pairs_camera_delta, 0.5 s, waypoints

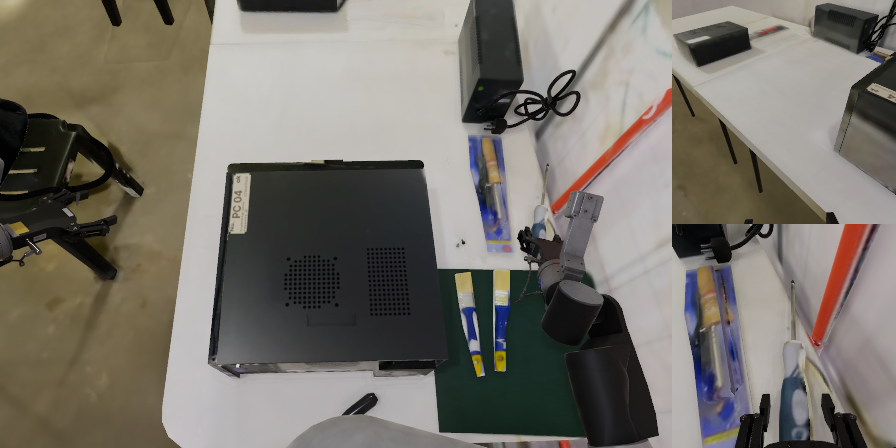R 400 25 866, 24 -38 89, 95 28 -13, 49. L -408 -26 753, 54 -32 78, 76 59 -28, 70. Camera 831, 0 -43 -90

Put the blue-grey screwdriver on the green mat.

R: position x=+2 y=-2 z=+16 rotation rx=+0.0 ry=-0.4 rz=-0.5 grip=+1
